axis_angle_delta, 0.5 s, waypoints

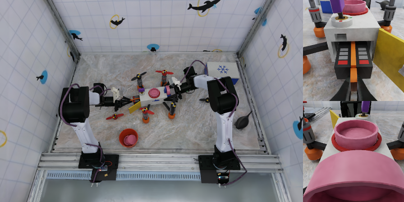R 365 -36 81, -19 95 -26, 98 19 -2, 74. L 327 163 64, 16 -96 -24, -99 -17 1, 7. Camera -172 14 950, 49 2 -87, 1 -100 -2

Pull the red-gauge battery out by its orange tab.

right position: 0.0 0.1 0.0; rotation: -0.78 -0.56 0.29 0.7; gripper: 3.4
left position: -0.1 0.7 -0.1; rotation: -0.05 0.92 0.39 1.6; gripper: 0.0
